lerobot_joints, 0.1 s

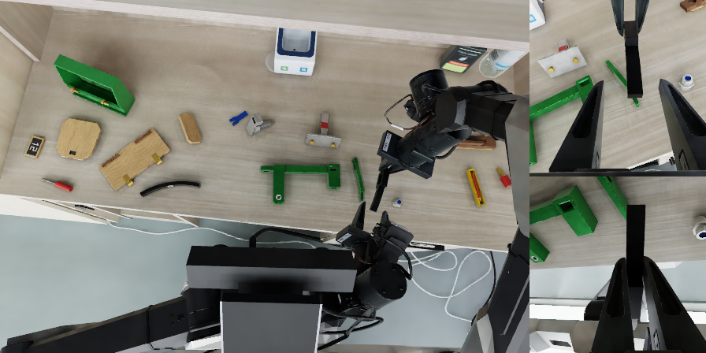R joints 10 119 -81 40 11 30, 345 -241 111, -12 24 -96, -38 -91 -18, 12. L joints -77 158 -98 -48 61 6, 254 -205 133, 89 -28 -36, -37 -91 -19, 39. Camera 152 -2 830, 23 0 -97, 2 -100 0
{"right_j1.pos": 9.9, "right_j2.pos": 119.1, "right_j3.pos": -81.1, "right_j4.pos": 39.7, "right_j5.pos": 10.7, "right_j6.pos": 30.2, "right_grip.pos": 11, "left_j1.pos": -77.3, "left_j2.pos": 157.9, "left_j3.pos": -98.5, "left_j4.pos": -47.7, "left_j5.pos": 60.6, "left_j6.pos": 5.9, "left_grip.pos": 37}

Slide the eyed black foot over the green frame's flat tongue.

{"right_j1.pos": 9.9, "right_j2.pos": 119.1, "right_j3.pos": -81.1, "right_j4.pos": 39.7, "right_j5.pos": 10.7, "right_j6.pos": 30.2, "right_grip.pos": 0, "left_j1.pos": -75.9, "left_j2.pos": 159.3, "left_j3.pos": -102.0, "left_j4.pos": -46.3, "left_j5.pos": 59.1, "left_j6.pos": 6.6, "left_grip.pos": 36}
